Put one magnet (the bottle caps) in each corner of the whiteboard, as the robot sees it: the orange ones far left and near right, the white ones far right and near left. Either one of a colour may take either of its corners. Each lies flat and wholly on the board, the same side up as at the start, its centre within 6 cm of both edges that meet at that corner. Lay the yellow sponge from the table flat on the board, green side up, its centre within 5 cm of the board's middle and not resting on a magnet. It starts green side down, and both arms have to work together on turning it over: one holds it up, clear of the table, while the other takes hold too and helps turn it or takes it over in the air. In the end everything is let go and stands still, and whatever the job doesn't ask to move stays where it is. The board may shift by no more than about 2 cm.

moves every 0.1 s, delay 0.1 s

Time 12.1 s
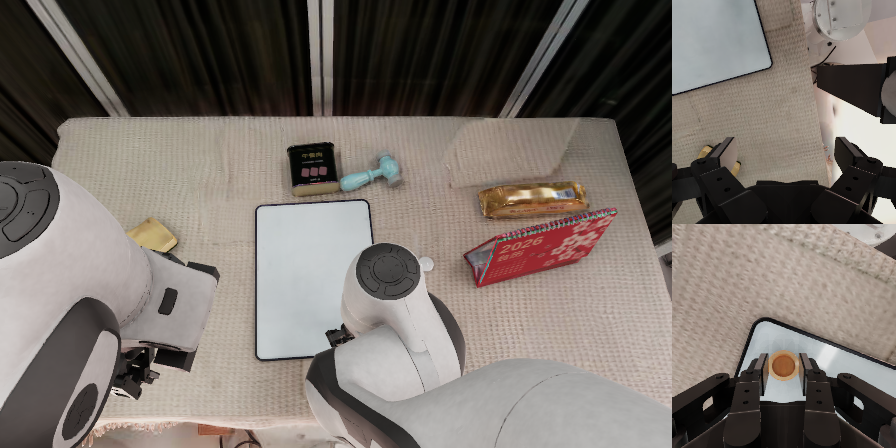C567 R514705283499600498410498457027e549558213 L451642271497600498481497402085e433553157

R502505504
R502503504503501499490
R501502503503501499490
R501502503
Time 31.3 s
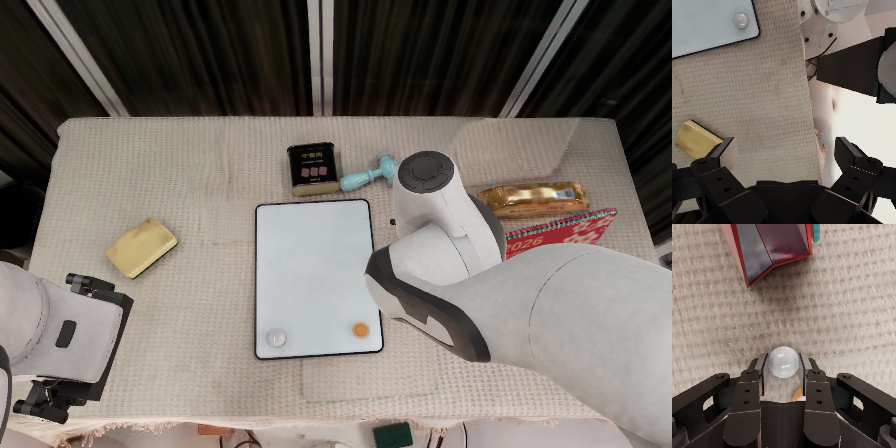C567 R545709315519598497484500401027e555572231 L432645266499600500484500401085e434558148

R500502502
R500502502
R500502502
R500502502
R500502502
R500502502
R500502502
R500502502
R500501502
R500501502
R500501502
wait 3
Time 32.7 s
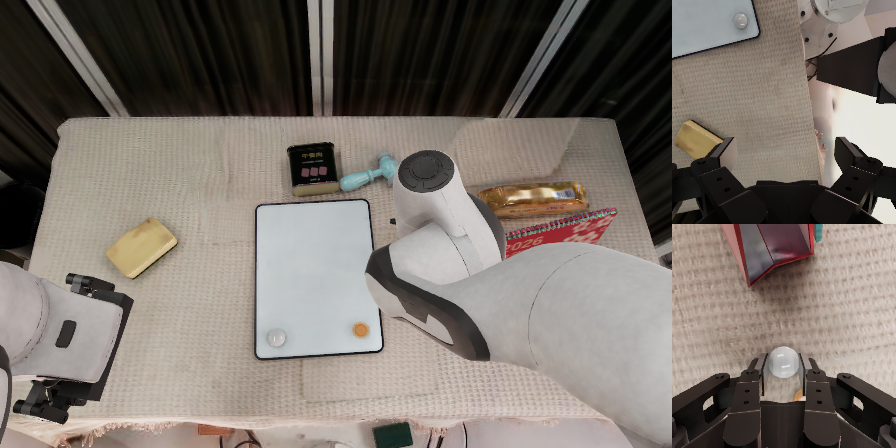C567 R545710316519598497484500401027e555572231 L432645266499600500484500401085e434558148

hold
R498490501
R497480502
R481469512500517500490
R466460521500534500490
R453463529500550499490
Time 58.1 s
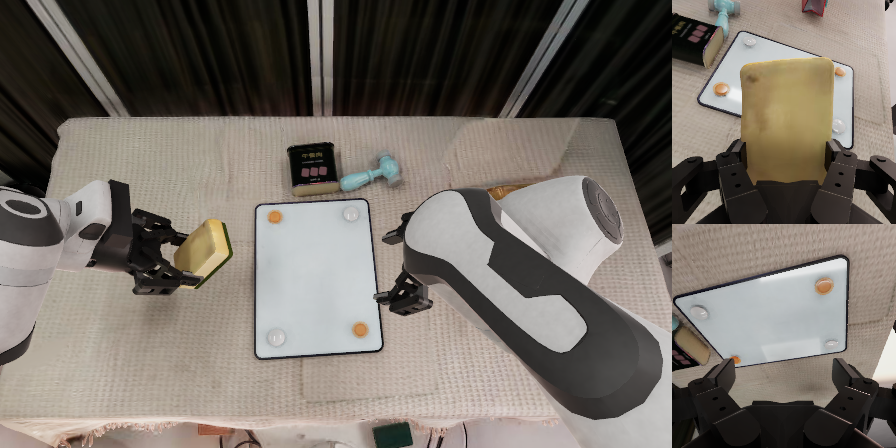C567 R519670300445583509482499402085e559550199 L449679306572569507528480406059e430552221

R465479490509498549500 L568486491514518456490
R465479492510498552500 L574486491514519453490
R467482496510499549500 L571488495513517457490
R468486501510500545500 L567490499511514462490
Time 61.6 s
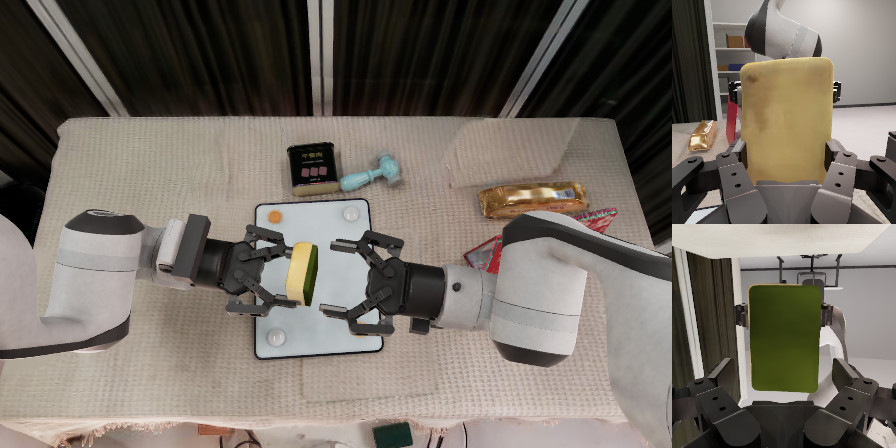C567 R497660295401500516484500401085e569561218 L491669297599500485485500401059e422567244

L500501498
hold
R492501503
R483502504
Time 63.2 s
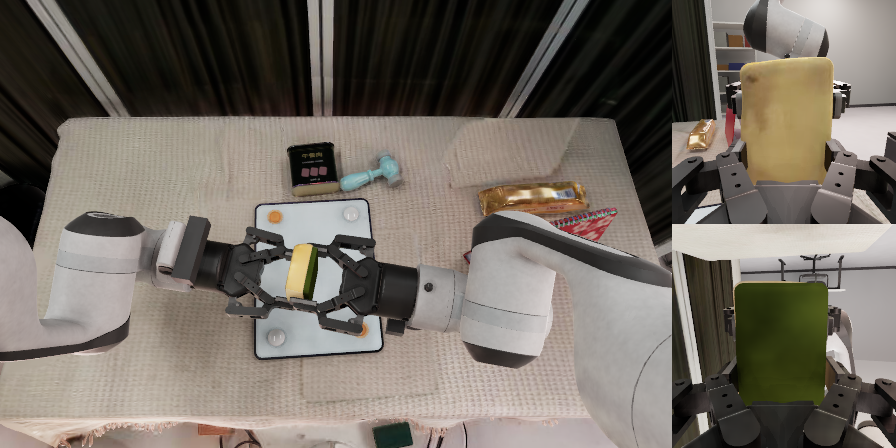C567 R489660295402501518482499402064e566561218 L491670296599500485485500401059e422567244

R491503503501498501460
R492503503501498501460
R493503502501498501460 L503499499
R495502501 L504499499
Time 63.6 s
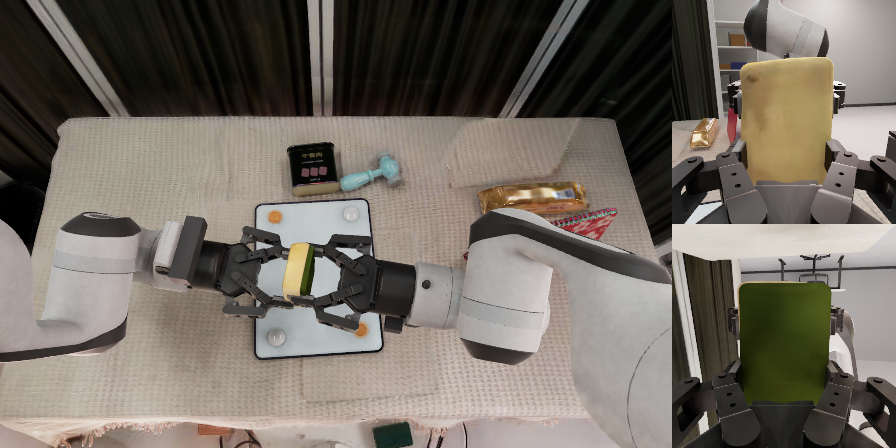C567 R488661296402501517483499402059e566561219 L489670296599501486486500401059e422567244

R496502500 L506498498
R497501500 L507498497
R497501500 L507497497
R497501500 L507497497
R497501500 L507497497500502498526
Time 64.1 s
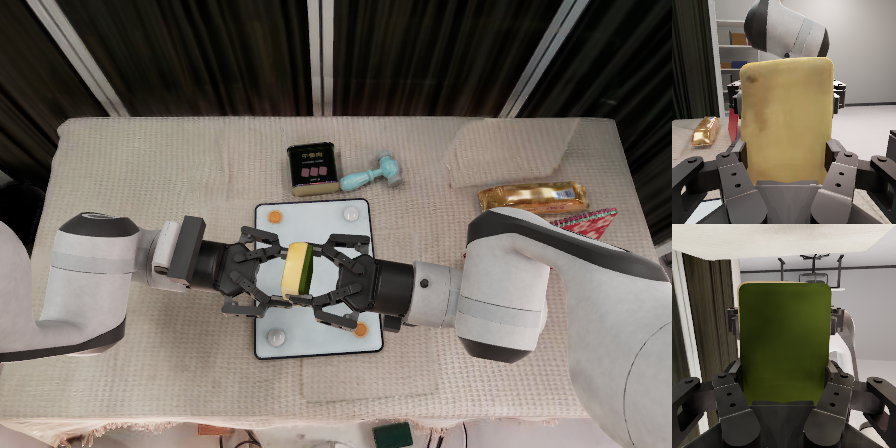C567 R487661296401501517483499401059e566562220 L489670297599501486486500401059e422567244

R497501500 L507497497500502498526
R497501500 L507497497500502498526
R498501500 L506496498500502499519
R502502500 L494498500500501499507
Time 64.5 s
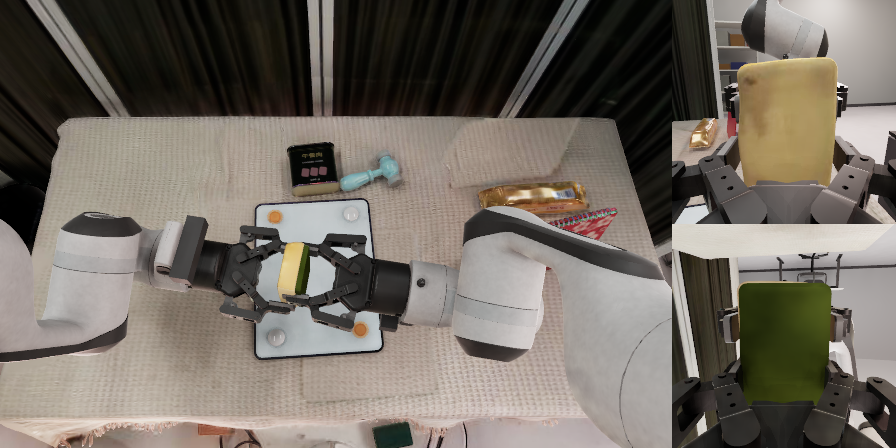C567 R486661296401500516484499401059e565562220 L490670296599501485485500401081e422567244

R505502500 L481500503
R506501499 L458501507
R506500499 L438501510
R505507503499500494490 L430502511
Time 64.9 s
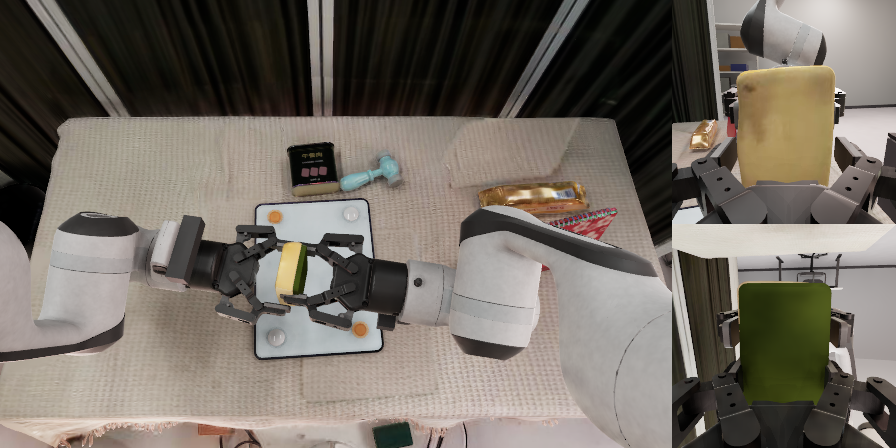C567 R485661297401500516484500401059e565563221 L487669297599500486486500401084e421567244

R504513507498500488490 L431503511
R503524513496500475490 L444505509
R501529517493500464490 L458508507500503499500
R498529518491500456490 L470510504499504499500
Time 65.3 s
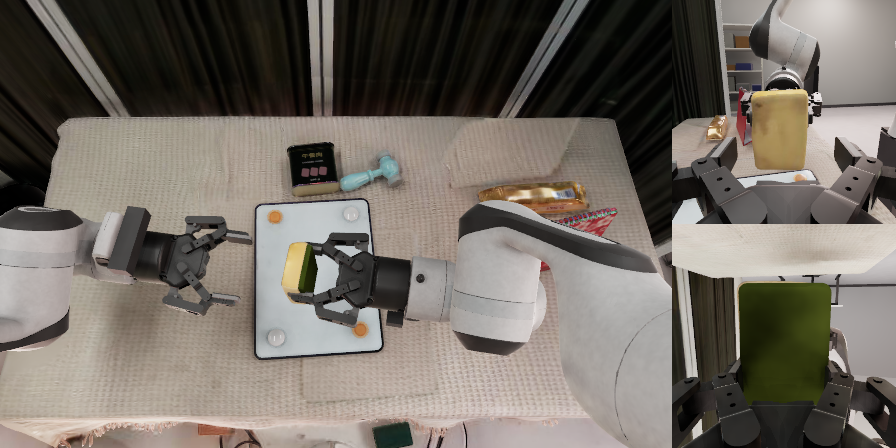C567 R488668299402514516484501401059e564562221 L469667300599501488488500401084e416568242

R496523517491500451490 L477510503499504499500
R496519515492501450490 L481510502499504499500
R498519514493502450490 L482509501499503499500
R500522513494503451490 L484509500500503500500
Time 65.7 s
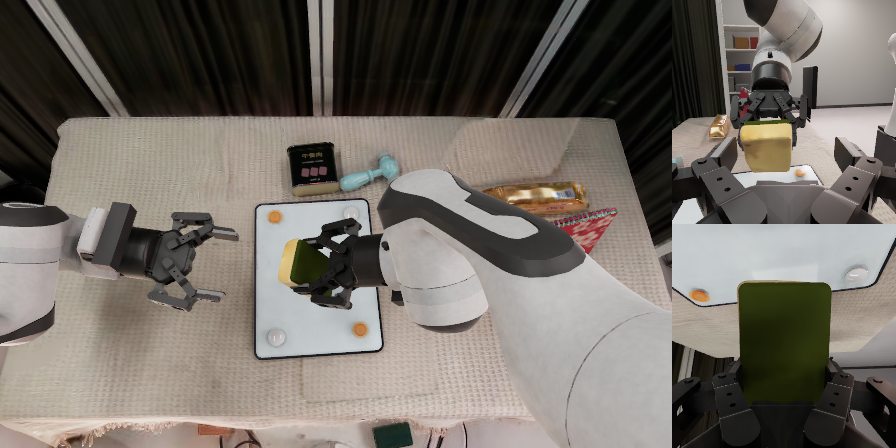C567 R488679304422561510487499401059e556560217 L465667301599500487487500401084e414569243

R502523512494503456490 L486509499
R503519511496504467490 L487508498
R503526514496504466490 L488508498
R505533516496504461490 L489508498
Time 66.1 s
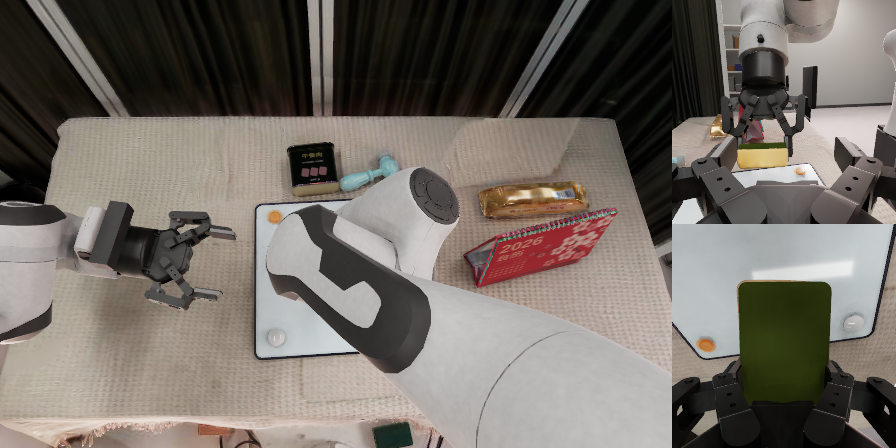C567 R488686306457590504488499401059e546561216 L464668301599501487487500401084e413570243

R503539517496504461490 L490507499
R497541516496504465490 L493506500
R493538514498503478490 L497504501
R494534513500503489490
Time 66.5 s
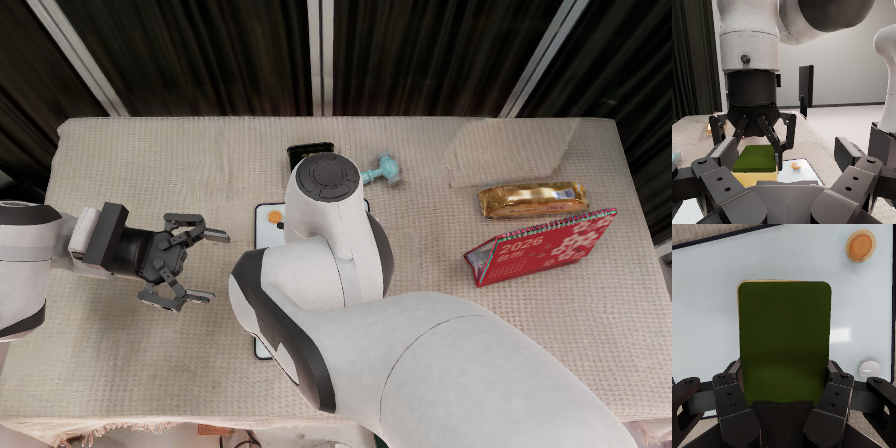C567 R490697308494600500487499401059e535567220 L461670301599501485485500401084e412572244

R498525512501503496490
R501516510501504498490 L502498499
R500506509502504500490 L502497499
R496501507503503500490 L502498499
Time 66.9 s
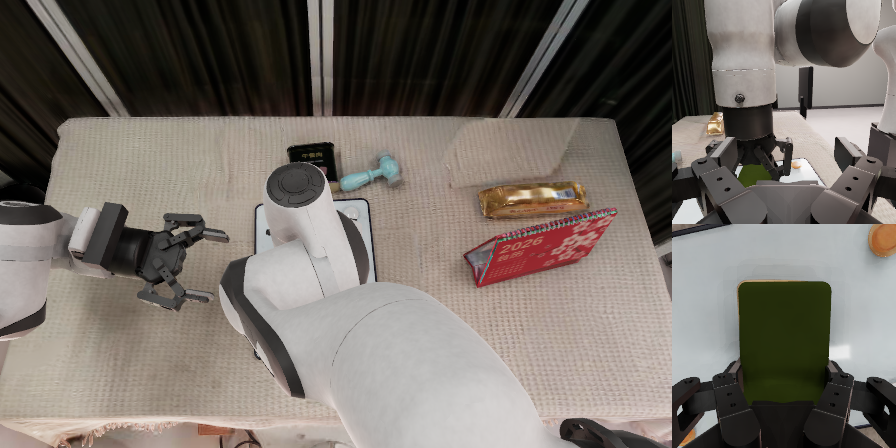C567 R491707309501600498487498401059e529574224 L460670301599500485485500401084e411573245

R494499506503503501490 L502498499
R494500505503503501490 L502498499
R494500505502503501490 L502498499
R494499505502503501490 L502498499
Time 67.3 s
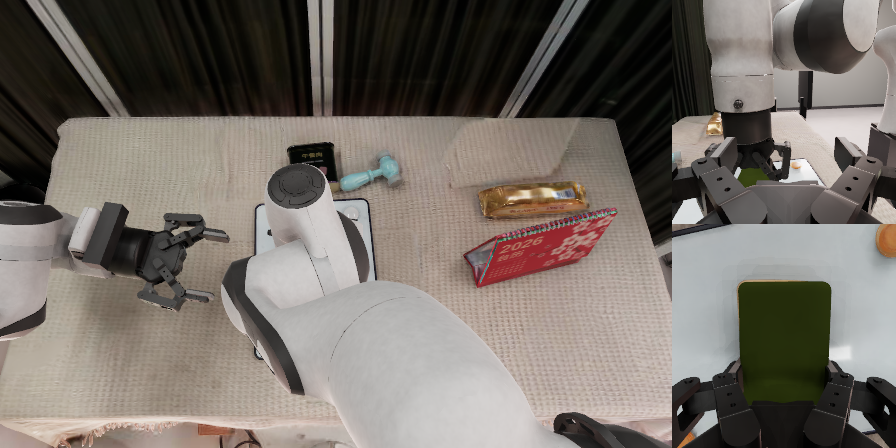C567 R491708310501600498487498401059e528575225 L461670301599500485485500401084e411573245

R494498505502503501490 L501498499
R494498504502503501490
R494498504502503501490
R494498504502503501490 L501501498
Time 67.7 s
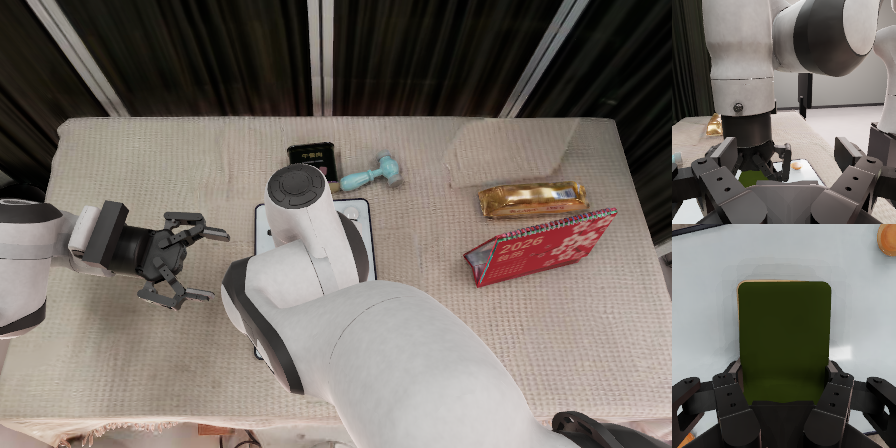C567 R491709310501600498486499401059e528576225 L461669301599500484484500401084e411572245

R495498503 L501502498
R497499501 L501502498
L501502498
hold
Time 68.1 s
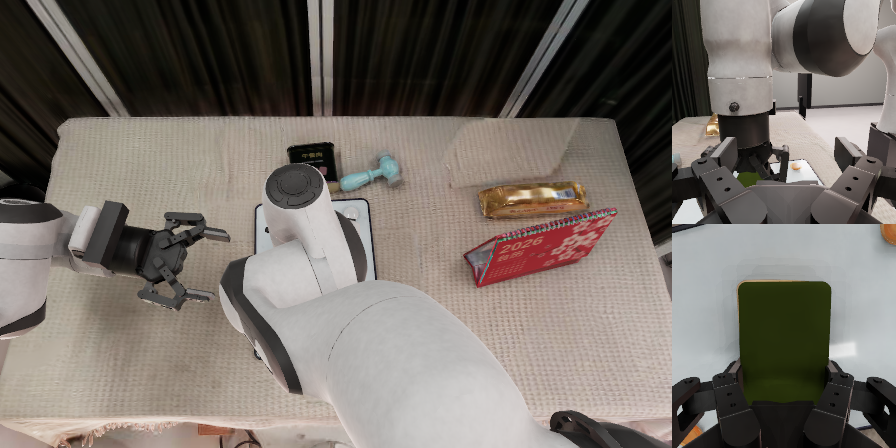C567 R489708311500600500484500401059e528576225 L461669301599500484484500401084e411572245

hold
hold
hold
hold
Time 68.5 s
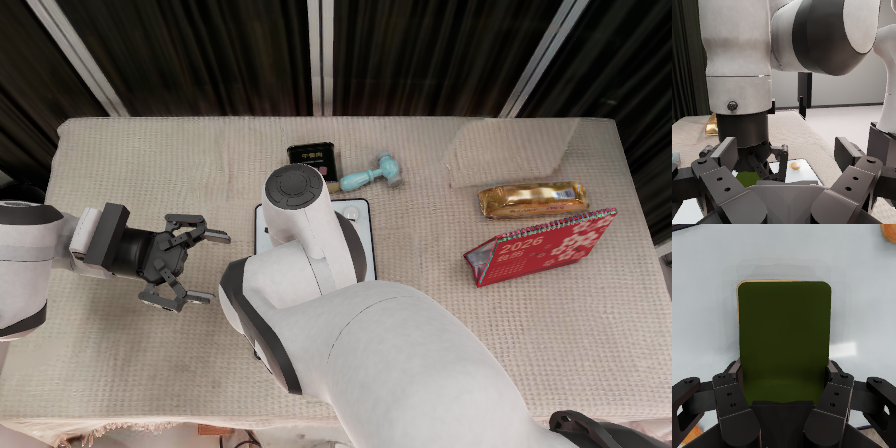C567 R489708311500600500484500401059e528576225 L461670300599500484484500401084e412572245

hold
R501500499500500500525
R500500499500500500525
R500500499500500500525
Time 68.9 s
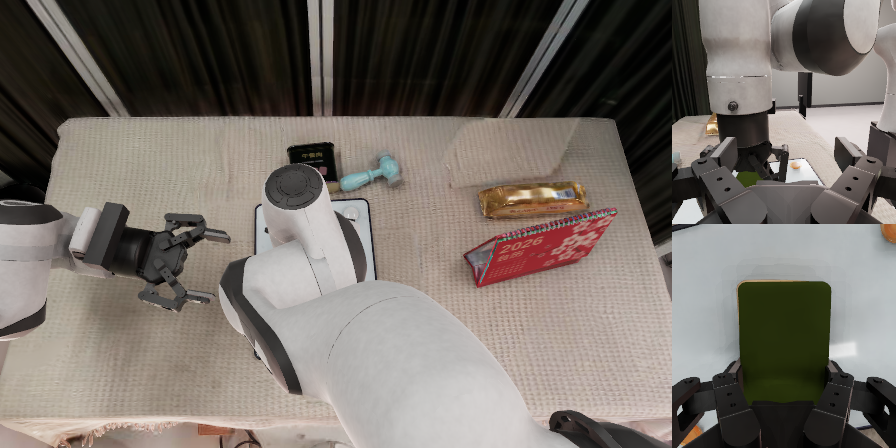C567 R489708311500600500484500401063e528576225 L461670301599501484484500401084e412572245

R501500499500500500519
R500487499500500500507
R500474499
R500452499
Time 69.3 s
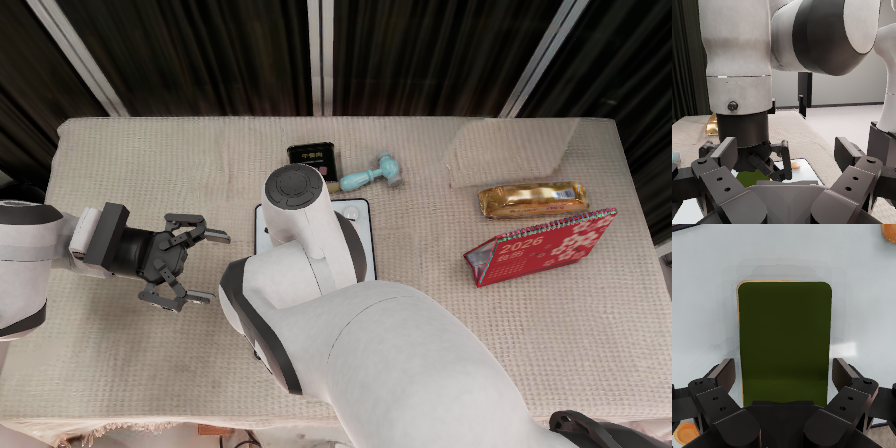C567 R489708311500600500484500401084e528575225 L461670301599501484484500401084e412572245

R501431498
R502428496
R504433495
R505450493
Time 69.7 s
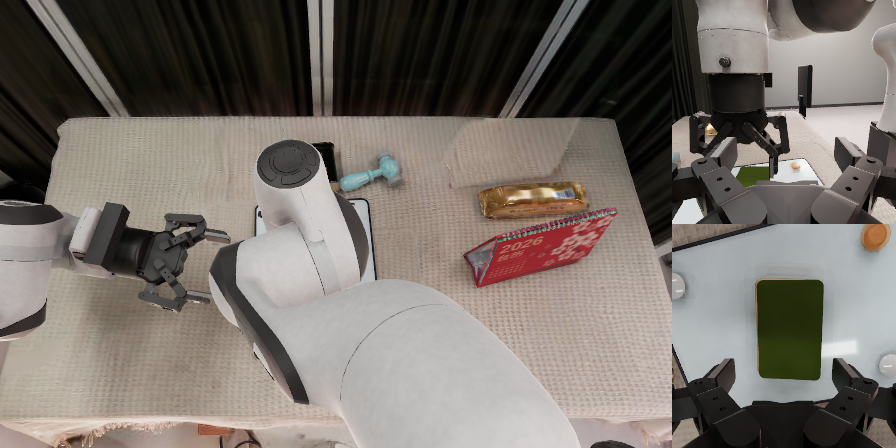C567 R488693313500600501484501401084e531570221 L461670301599501484484500401084e412572245

R505466493
R505481492
R505488493
R504492493
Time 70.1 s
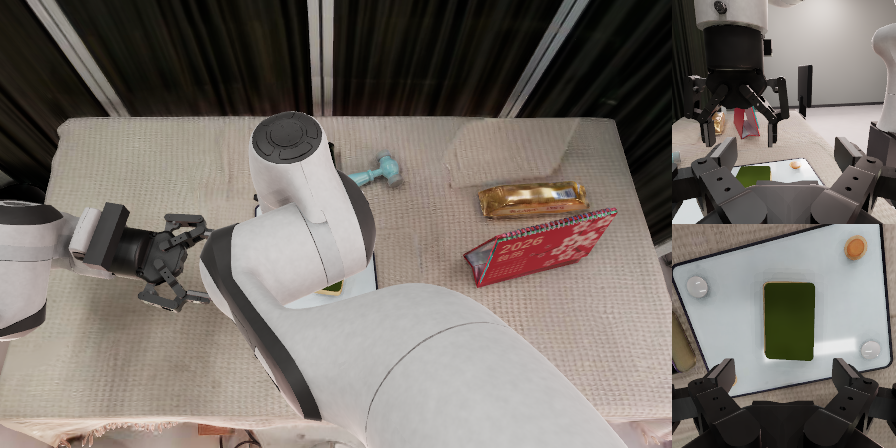C567 R488682313499600502484501401084e534565217 L461670300599501484484500401084e412572245

R504493493
R504493494
R504493494
R504493494
R504493494
R503493495
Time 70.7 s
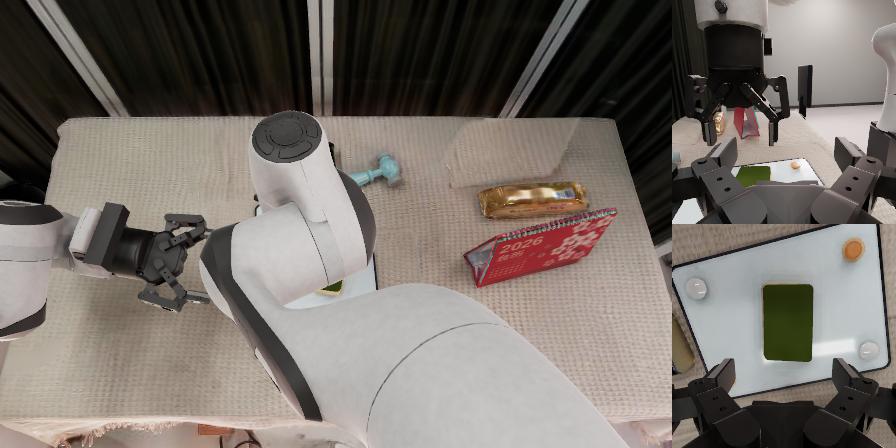C567 R489682312500600501484501401084e534565216 L461670300599501484484500401084e412572245

R502495496
R501497497
R500500497
R500502498
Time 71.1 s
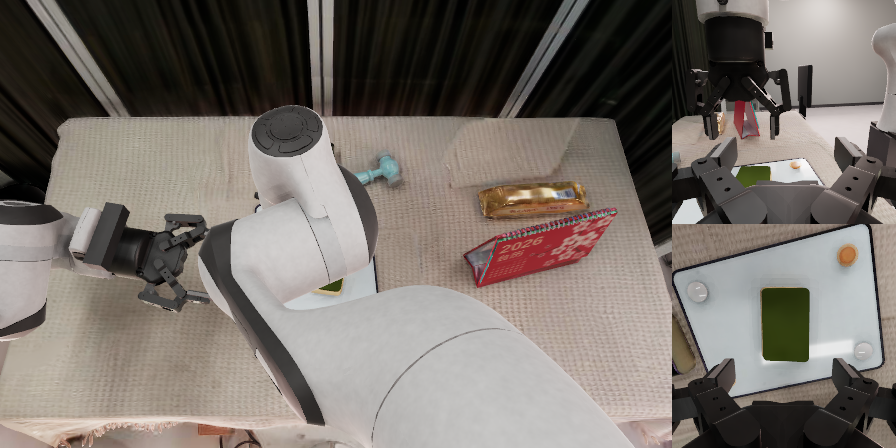C567 R489680312500600500484500401084e535564215 L461670300599501484484500401084e412572245

R500503498
R501502499
hold
hold
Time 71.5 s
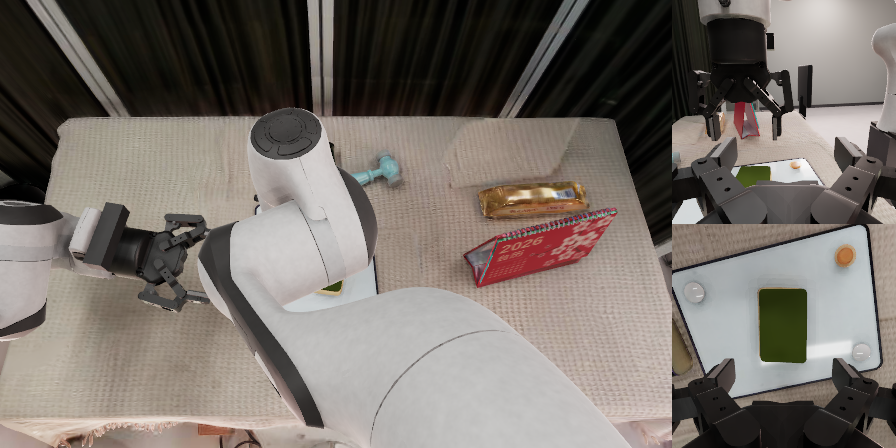C567 R489681311501600499484500401084e535564215 L461670300599501484484500401084e412572245

hold
hold
hold
hold
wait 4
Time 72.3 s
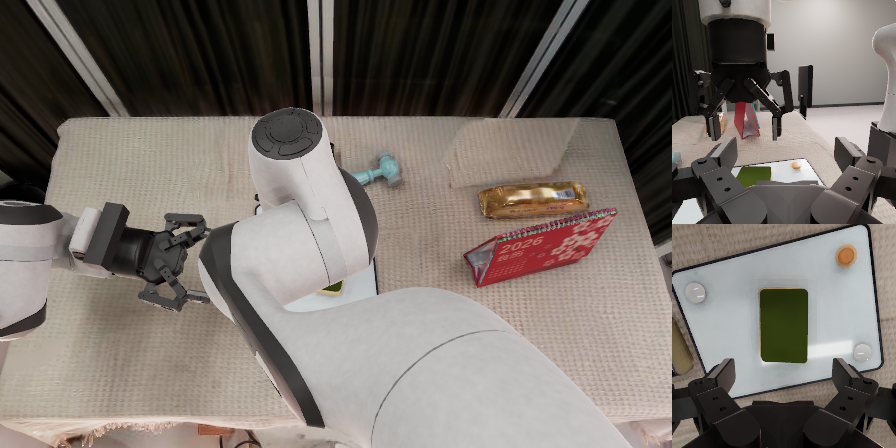C567 R489680311501600500484500401084e535564215 L461670301599501485485500401084e412572245

hold
hold
hold
hold
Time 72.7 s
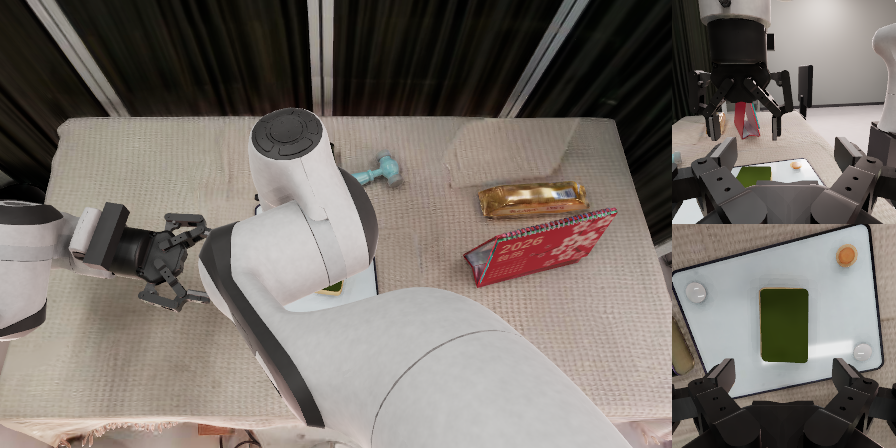C567 R489680311501600500484500401084e535564215 L461670301599501485485500401084e412572245

hold
hold
hold
hold
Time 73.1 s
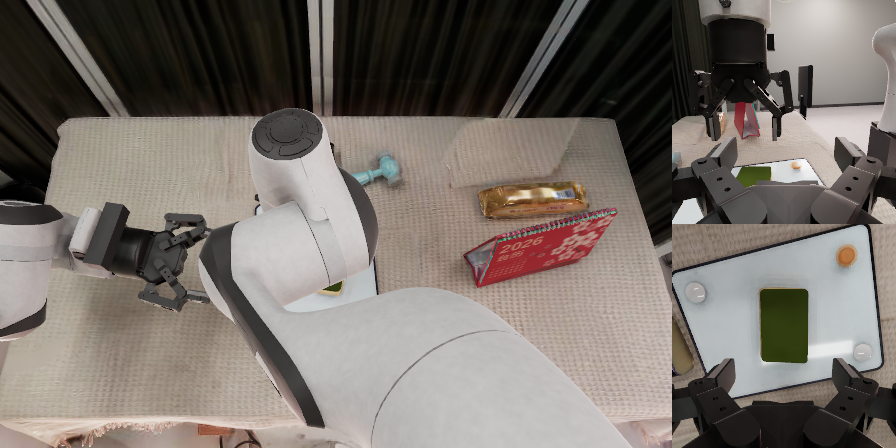C567 R490681311501600500484500401084e535564215 L461670301599501485485500401084e412572245

done
